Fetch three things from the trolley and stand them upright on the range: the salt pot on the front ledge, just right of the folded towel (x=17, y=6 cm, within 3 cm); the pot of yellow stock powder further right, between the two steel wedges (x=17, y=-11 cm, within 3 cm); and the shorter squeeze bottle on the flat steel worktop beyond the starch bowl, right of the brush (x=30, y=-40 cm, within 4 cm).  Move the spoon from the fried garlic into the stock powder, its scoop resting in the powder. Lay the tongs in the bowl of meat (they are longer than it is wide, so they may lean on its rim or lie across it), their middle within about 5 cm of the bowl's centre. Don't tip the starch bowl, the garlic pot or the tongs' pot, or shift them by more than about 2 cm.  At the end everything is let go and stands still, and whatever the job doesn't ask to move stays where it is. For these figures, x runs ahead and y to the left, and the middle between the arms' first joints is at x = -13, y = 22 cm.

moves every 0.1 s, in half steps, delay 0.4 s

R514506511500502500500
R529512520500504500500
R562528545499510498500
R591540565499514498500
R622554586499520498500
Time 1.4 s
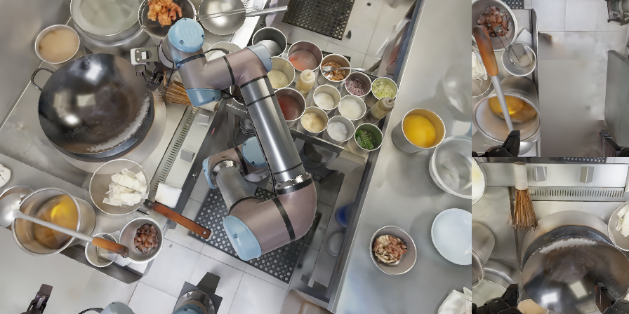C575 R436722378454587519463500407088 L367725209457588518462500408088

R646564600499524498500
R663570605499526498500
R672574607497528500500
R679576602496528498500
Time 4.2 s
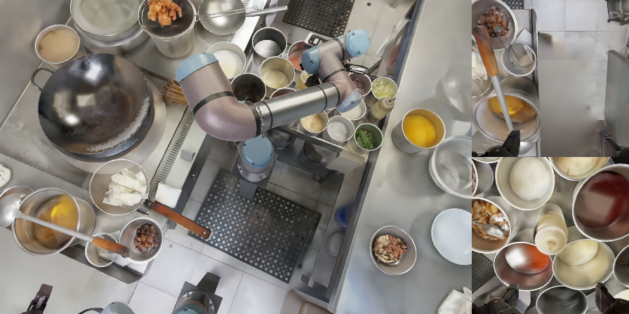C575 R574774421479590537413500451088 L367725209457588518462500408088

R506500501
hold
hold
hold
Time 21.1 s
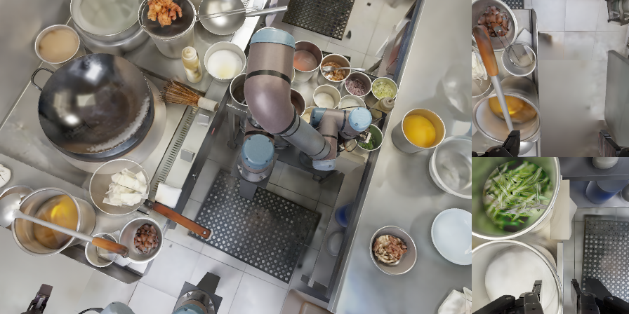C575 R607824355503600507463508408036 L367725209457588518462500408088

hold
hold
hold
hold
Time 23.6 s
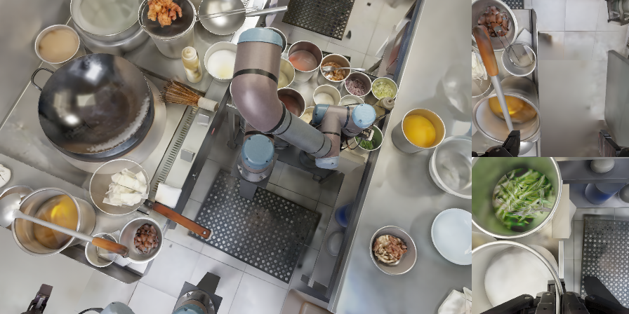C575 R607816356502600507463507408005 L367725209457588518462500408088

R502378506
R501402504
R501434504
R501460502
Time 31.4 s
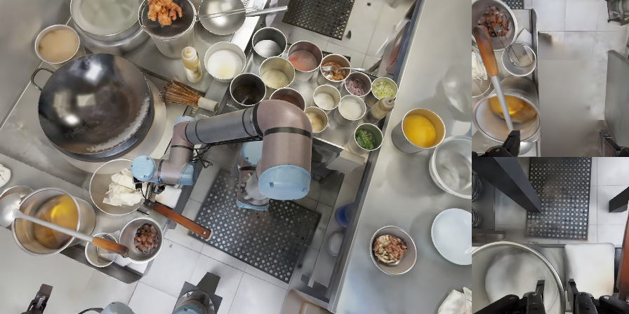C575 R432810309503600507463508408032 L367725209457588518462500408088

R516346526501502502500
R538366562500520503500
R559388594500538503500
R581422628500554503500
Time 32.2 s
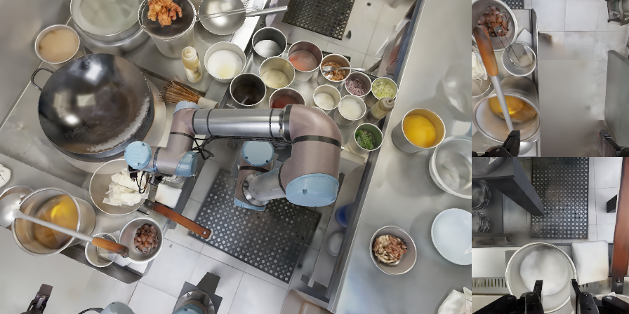C575 R435787316503600507457508410034 L367725209457588518462500408088

R622486684501574504500
R622488684500574503500
R622488684500574503500
R626488683500574503500
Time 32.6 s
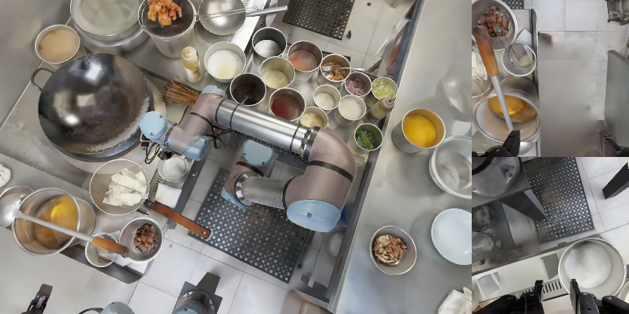C575 R448782336504600507433508426034 L367725209457588518462500408088

R631488680501576504500
R640490675503576503500
R648490669503578503500
R657492661503578503500
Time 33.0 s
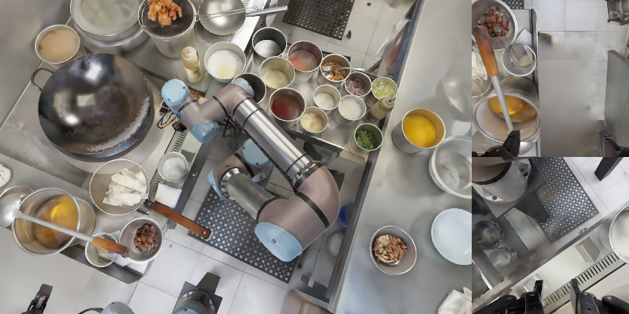C575 R462780359505600505413507451034 L367725209457588518462500408088

R666494653503580503500
R678496639501580504500
R686498630501580504500
R696500614501580504500
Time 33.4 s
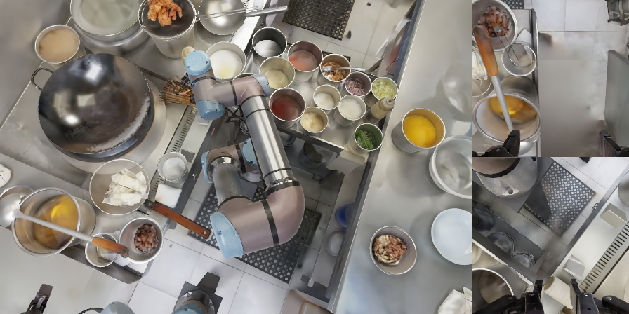C575 R478779380505600504402506481034 L367725209457588518462500408088

R703502603503580503500
R709504588503580503500
R714506576503578503500
R718508565501578502500
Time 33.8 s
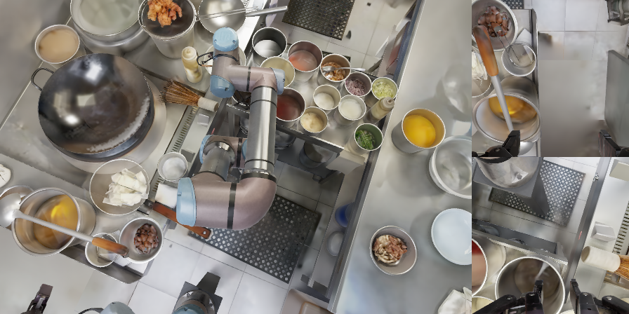C575 R499779397505600503401504514034 L367725209457588518462500408088

R720510558501576502500
R722512554501576502500
R722512551503576503500
R721516550503574503500
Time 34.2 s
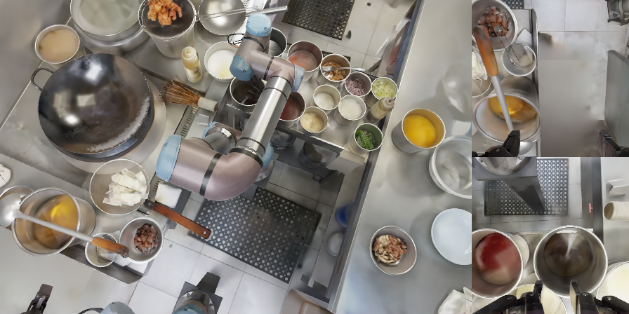C575 R523780409504600502411503546034 L367725209457588518462500408088

R721518550503574503500
R721520550503574503500
R722522551503576503500
R721526552503576503500
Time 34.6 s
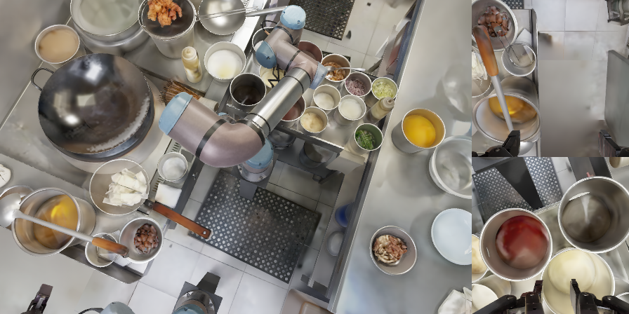C575 R549782416504600501430502571034 L367725209457588518462500408088

R722528554501576504500
R720530555500576503500
R720532555500574503500
R712534554501572502500
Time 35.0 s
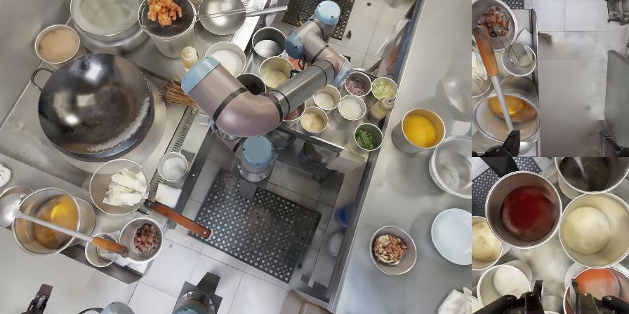C575 R575784422503600500455501589034 L367725209457588518462500408088

R705534552501570502500
R683532547501562502500
R661528542501556502500
R627522533501544502500
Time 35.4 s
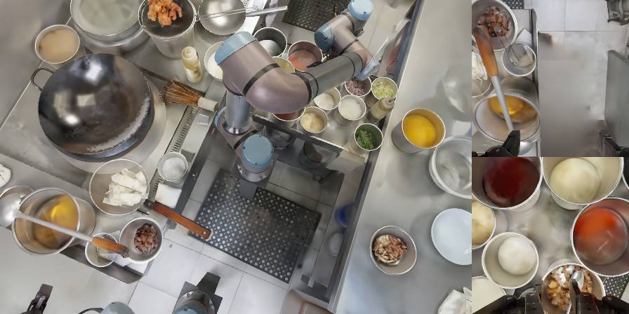C575 R602788429501600500485501599034 L367725209457588518462500408088

R598516526501534502500
R565510517501522502500
R542506510501514502500
R522502505500508500500
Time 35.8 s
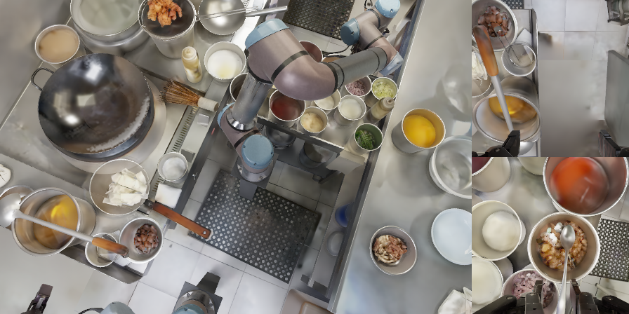C575 R624792434500600500512500599034 L367725209457588518462500408088

R513500503
R507498502
R506498501
hold
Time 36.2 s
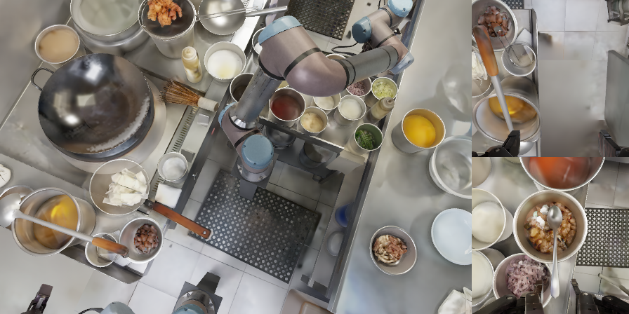C575 R633793437500600500523500597034 L367725209457588518462500408088

hold
hold
hold
hold
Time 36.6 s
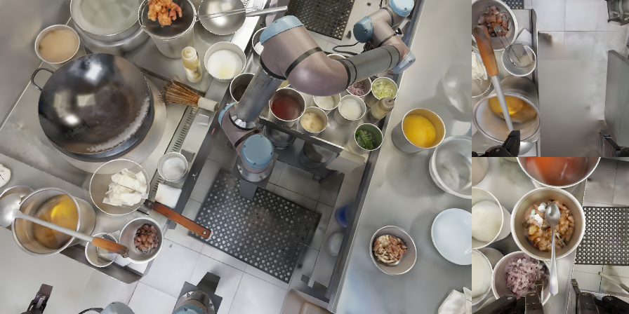C575 R634794437500600500524500597034 L367725209457588518462500408088

hold
R502518499
R506536498
R512570496501498502500
R516600495501496502500
R513612494
R512618496
R507602496
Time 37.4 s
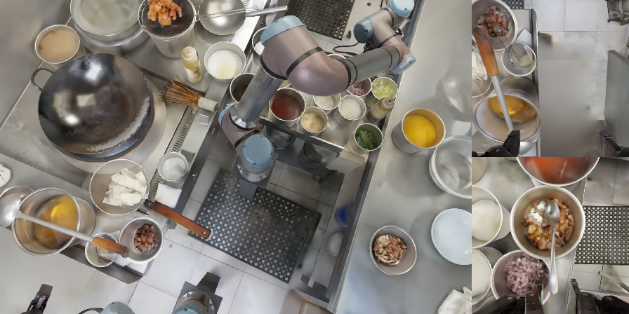C575 R635795437500600500524500597034 L367725209457588518462500408088

R503586497
R502560499
R500538500
R500522500
